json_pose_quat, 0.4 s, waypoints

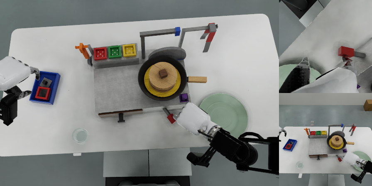R 283 -147 35, 9 0 -100, 69 72 7, 76, tips 0 105 197, 5 193 206, -15 120 160, -37 126 155, -58 132 150. L 395 328 212, 1 -16 -99, 87 -48 9, 37, tips 5 101 200, 7 171 213, 18 115 159, 40 119 155, 62 123 151. Camera 146 -8 861, 30 2 -95, -5 -100 -4
{"right": {"position": [0.283, -0.147, 0.035], "rotation": [0.043, 0.371, 0.927, 0.019], "gripper": 0.076, "thumb": [0.000, 0.105, 0.197], "index": [0.005, 0.193, 0.206], "middle": [-0.015, 0.120, 0.160], "ring": [-0.037, 0.126, 0.155], "little": [-0.058, 0.132, 0.150]}, "left": {"position": [0.395, 0.328, 0.212], "rotation": [0.074, 0.861, 0.502, -0.036], "gripper": 0.037, "thumb": [0.005, 0.101, 0.200], "index": [0.007, 0.171, 0.213], "middle": [0.018, 0.115, 0.159], "ring": [0.040, 0.119, 0.155], "little": [0.062, 0.123, 0.151]}}

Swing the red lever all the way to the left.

{"right": {"position": [0.267, -0.101, 0.030], "rotation": [0.032, 0.332, 0.940, 0.077], "gripper": 0.081, "middle": [-0.015, 0.120, 0.159]}, "left": {"gripper": 0.043}}
